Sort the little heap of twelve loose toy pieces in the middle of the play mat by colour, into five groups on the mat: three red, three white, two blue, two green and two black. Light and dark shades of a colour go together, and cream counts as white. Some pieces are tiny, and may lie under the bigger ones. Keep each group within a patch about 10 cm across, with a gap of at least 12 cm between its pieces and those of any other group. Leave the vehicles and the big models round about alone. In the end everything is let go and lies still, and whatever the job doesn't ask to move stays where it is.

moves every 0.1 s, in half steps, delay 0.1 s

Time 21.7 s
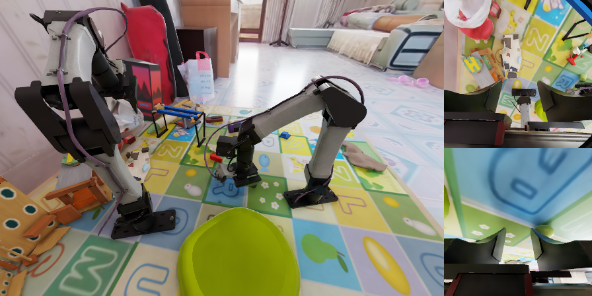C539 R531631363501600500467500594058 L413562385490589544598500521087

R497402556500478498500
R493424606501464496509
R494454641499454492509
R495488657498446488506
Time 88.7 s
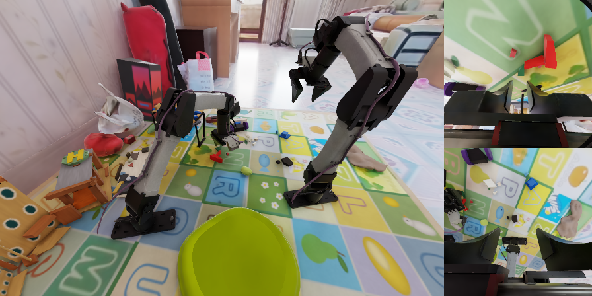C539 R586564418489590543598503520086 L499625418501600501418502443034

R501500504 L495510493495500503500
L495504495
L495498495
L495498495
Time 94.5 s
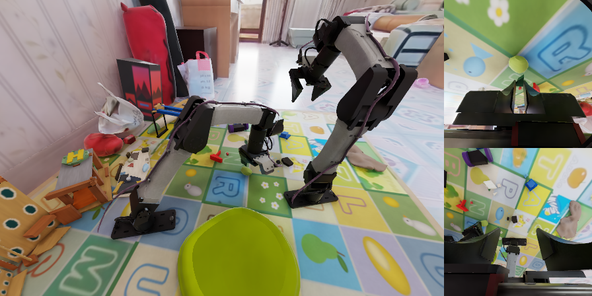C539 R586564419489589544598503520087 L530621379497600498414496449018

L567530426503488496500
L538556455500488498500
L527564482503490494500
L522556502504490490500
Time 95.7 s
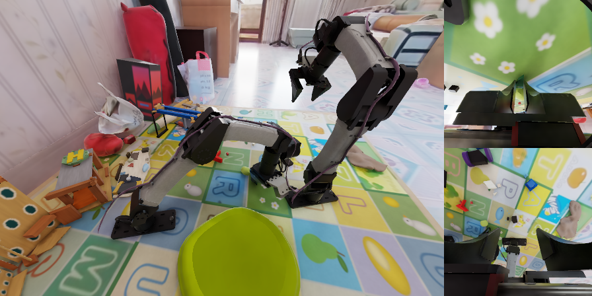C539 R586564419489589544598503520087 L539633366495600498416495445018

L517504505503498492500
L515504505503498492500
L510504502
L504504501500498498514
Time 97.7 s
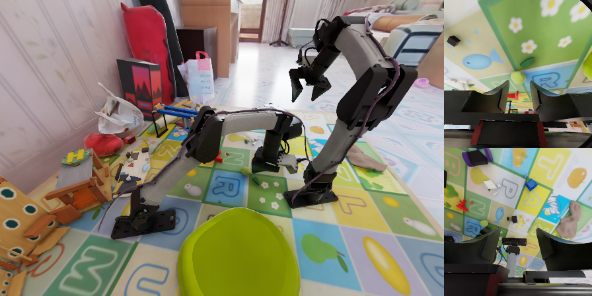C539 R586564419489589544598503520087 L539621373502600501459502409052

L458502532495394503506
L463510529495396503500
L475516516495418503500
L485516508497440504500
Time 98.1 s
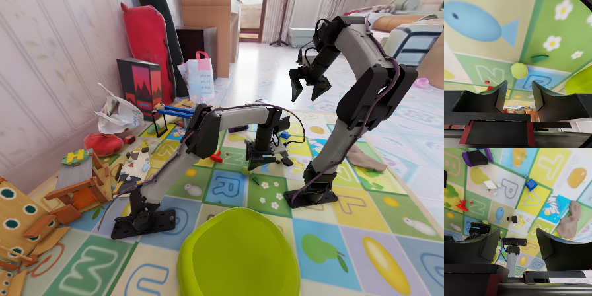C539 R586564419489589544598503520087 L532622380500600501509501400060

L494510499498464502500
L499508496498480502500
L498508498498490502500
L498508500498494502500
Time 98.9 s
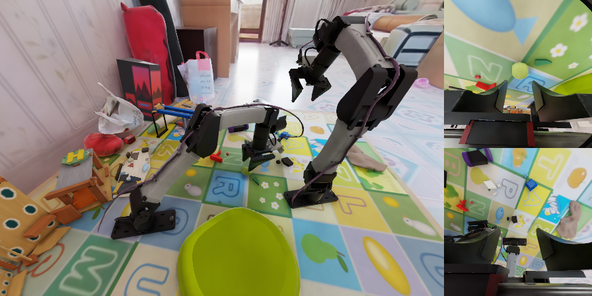C539 R586564419489589544598503520087 L531623380499600500529500404060

hold
L498496502
L500496502
hold
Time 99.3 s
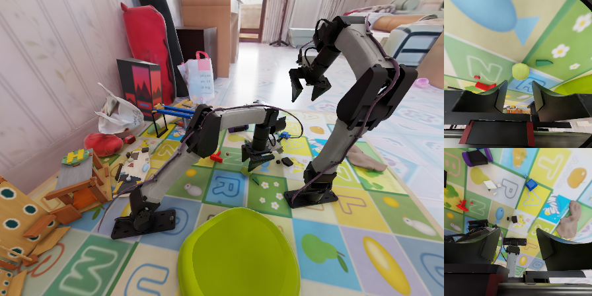C539 R586564419489589544598503520087 L531624380499600499530500405060

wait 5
L500508498500496500500
L499522496500492500500
L499532494500492500500
L501538496502494500500
L508526501505496495500
L513520506505498493500
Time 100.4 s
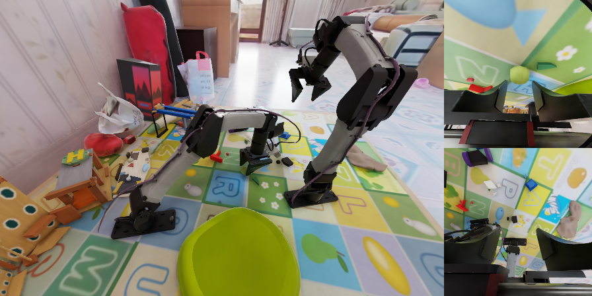C539 R586564419489589544598503520087 L529629379495600497533499406060

L514516504505498493500
L514508504506500491500
L510506504505500493500
L508498501503500494500
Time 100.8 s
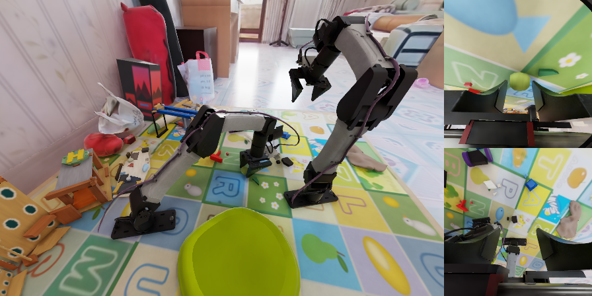C539 R586564419489589544598503520087 L529633379496600498534499406060

L512490504505500493500
L512488504505500493500
L512488504505500493500
L508488501503500494500
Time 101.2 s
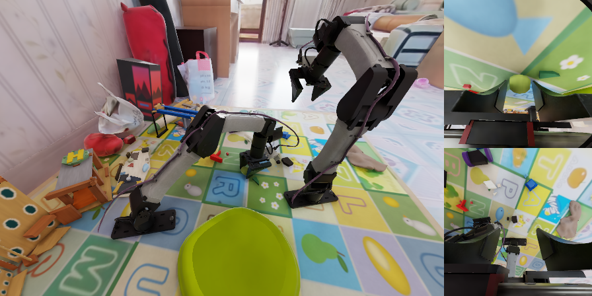C539 R586564419489589544598503520087 L529634379496600498534499406060

L506486501
L504486501
L502486500503500496495
L502488500503500496495
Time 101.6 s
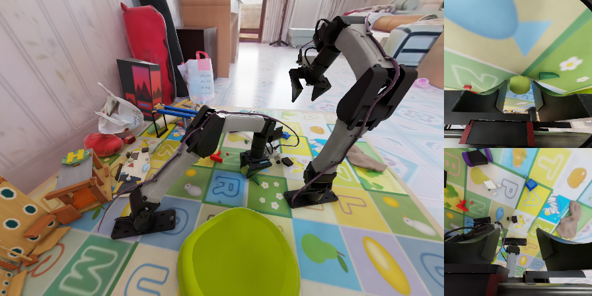C539 R586564419489589544598503520087 L530634379497600499534500406059

L502492500502500498493
L502498500500500500493
L500504498500500502493
L500504498500500502493
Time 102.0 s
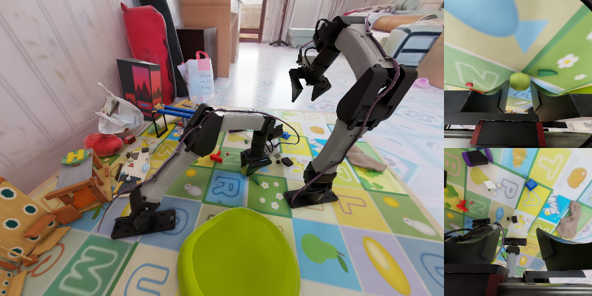C539 R586564419489589544598503520087 L530632380499600500534500406050

L500504498500500502493
L500504500500500502493
L500504500500500502493
L500504502500500502495
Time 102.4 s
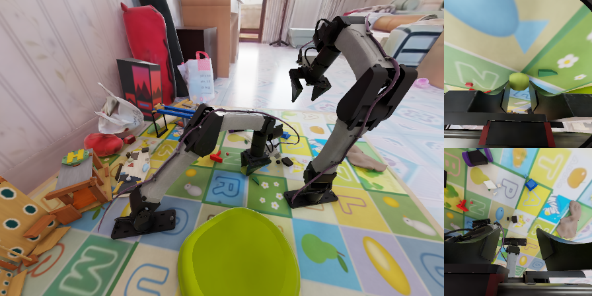C539 R586564419489589544598503520087 L530632379499600500534500406044

L500504502500500502495
L500504502500500502506
L498506500
L494508497
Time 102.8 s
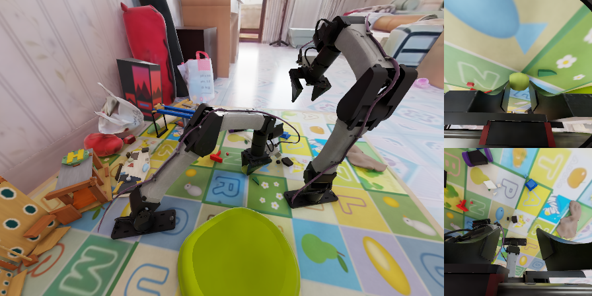C539 R586564419489589544598503520087 L531631380500600500534500406044

L494508497
L494508497
L494490497
L494472497497502504500
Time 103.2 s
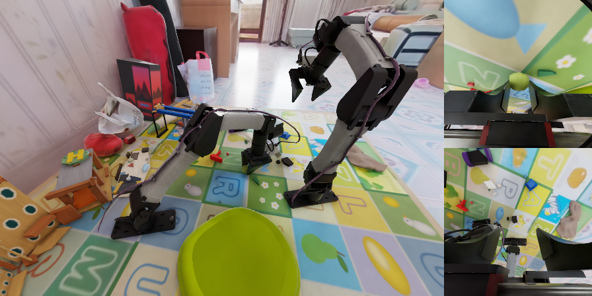C539 R586564419489589544598503520087 L531631380500600500534500406044

L494452475498508502500
L494442450498516502500
L492456422497522504500
L497458404500526500500
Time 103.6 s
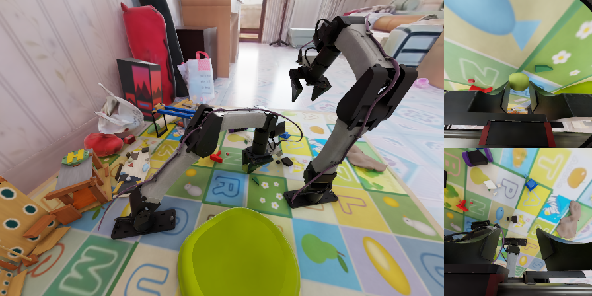C539 R586564419489589544598503520087 L531628377498600499532500405044

L496474412500524498500
L503490434503520492500
L509508469504514488500
L511518492506510487500
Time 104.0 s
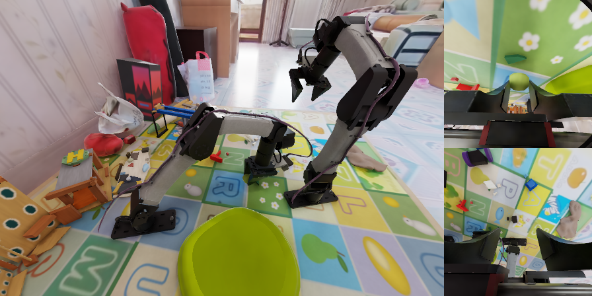C539 R586564419489589544598503520087 L530628362492600497520499402044

L515512506506506485500
L515504508506506485500
L515492508506504485500
L515490508506504487500
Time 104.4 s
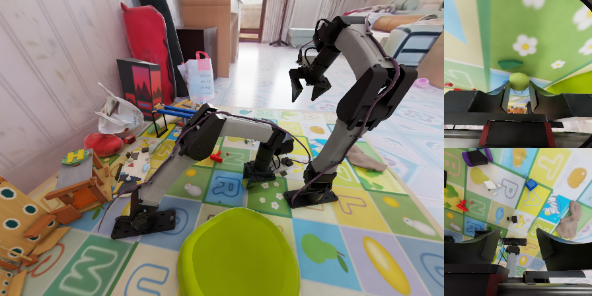C539 R586564419489589544598503520087 L529632361492600497519499402044

L515490508506504487500
L515490508506504487500
L515490508504504486500
L515490508504504486500
L515490506504504488500
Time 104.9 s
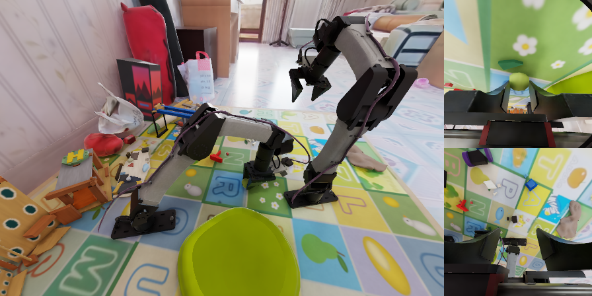C539 R586564419489589544598503520087 L530632361494600498519499402044

L511490506504504490500
L506490503503502494500
L498490498
L496492497500500500515
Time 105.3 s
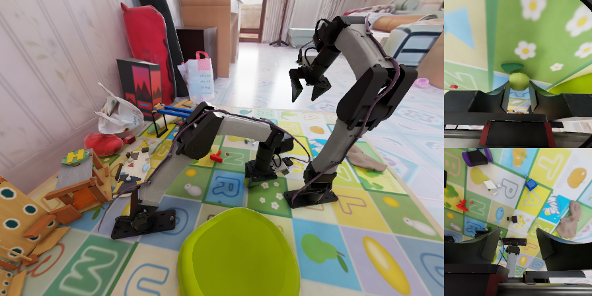C539 R586564419489589544598503520087 L532632362499600500517500402044

L496496497500500502515
L494500497497500504511
L494500497
L494500497
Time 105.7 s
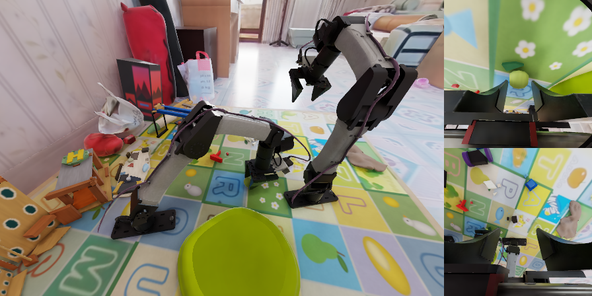C539 R586564419489589544598503520087 L532631362500600500517500401058

L494500497
L494500497
L496500497
hold
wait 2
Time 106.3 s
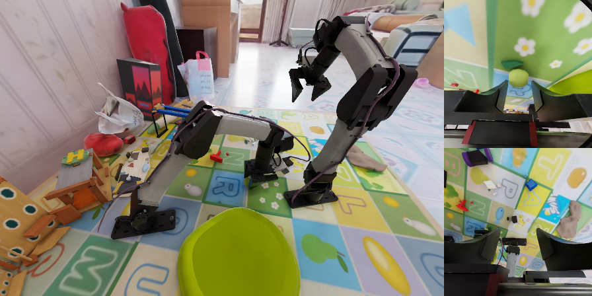C539 R586564419489589544598503520087 L531630362498600500517500401058

L502504500
L500506500
L500508500
L500508500
L500482500
L500456500
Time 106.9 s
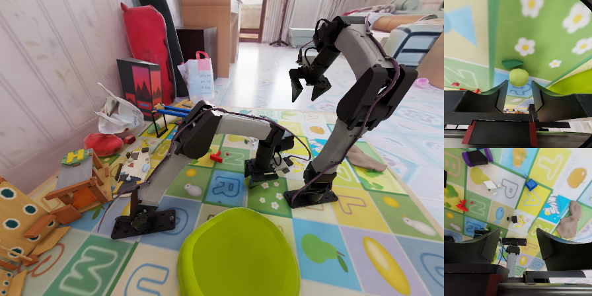C539 R586564419489589544598503520087 L531629362499600500517500401058

L494416513
L482392523
L453412567497498506495
L424446609494496511495
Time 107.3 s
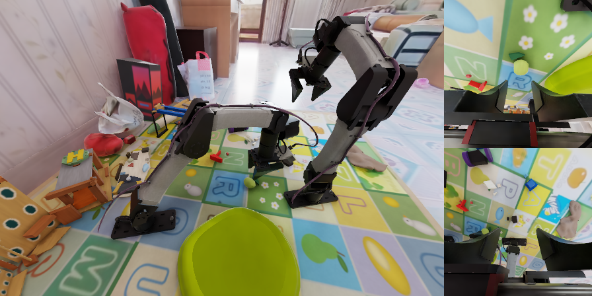C539 R586564419489589544598503520087 L534615365504600502516502401057

L403492638494496513493
L403514649496498512493
L418528635499504506493
L435530627504508501493
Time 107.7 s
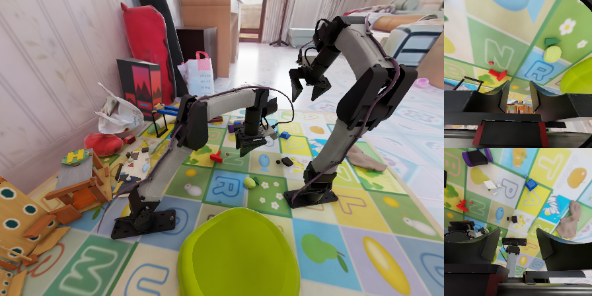C539 R586564419489589544598503520087 L521609388502600502523502403048

L450546608504510501493
L462560597504508501493
L478574575500506502493
L492582562500506502493
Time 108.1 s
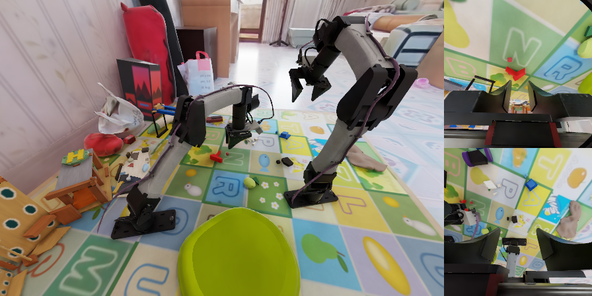C539 R586564419489589544598503520087 L511615404501600501522501402038

L505574543500504500495
L507564532500502500500
L510544524
L508534524
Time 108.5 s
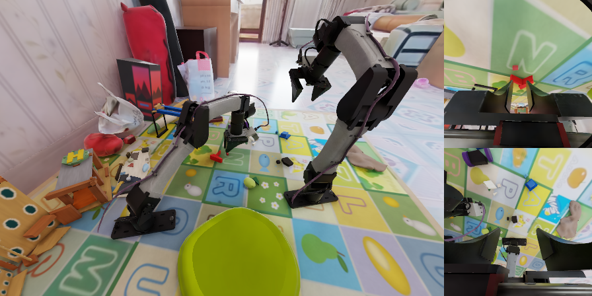C539 R586564419489589544598503520087 L509625408497600497520498402032

L509524522
L505522519
L501522516
L502520514
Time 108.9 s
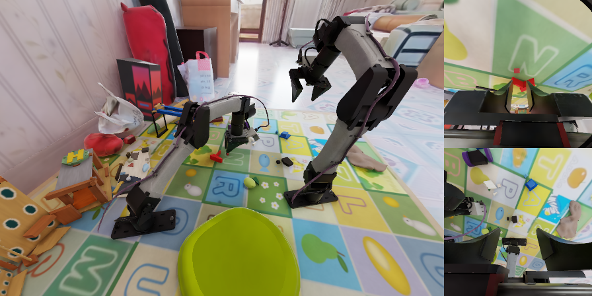C539 R586564419489589544598503520087 L510626409498600499520499402032

L500520514
L500520512
L500520510
L499518506
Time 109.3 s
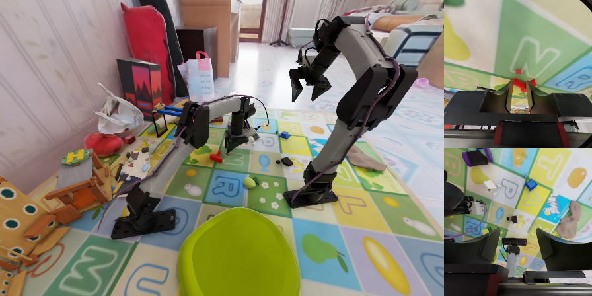C539 R586564419489589544598503520087 L510626410500600500520500402032

L500514502
L498508498
L498504498
hold
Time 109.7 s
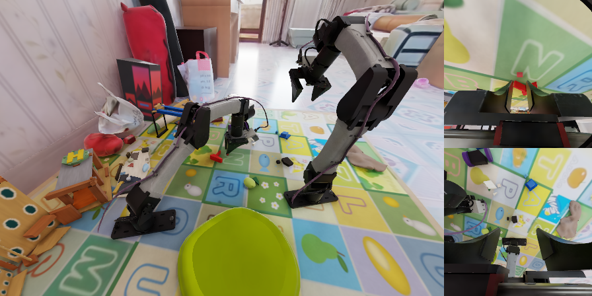C539 R586564419489589544598503520087 L510629411499600500520500402032

L500496500
L500496500
L500496500
L500496500
L500496500
L500496500
L500496500
L500496500
L500506502500492500500
L500516502500482500500
L500522502500482500500
L500528502498484502500
